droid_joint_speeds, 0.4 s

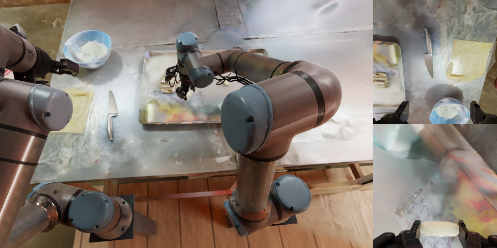R joints 106 -71 106 -125 -90 -30, 499 -29 77, 0 -1 -100, -72 69 -1, 57. L joints 72 -126 113 -102 -81 -14, 373 371 405, 46 2 -89, 1 100 3, 87. Camera -108 19 927, 47 -3 -88, -8 -100 -1

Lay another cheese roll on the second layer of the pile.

[0.09, 0.56, -0.85, 0.28, 0.01, 1.24, 0.79, 0.00, 0.00, 0.00, 0.00, 0.00, 0.00, 0.00]
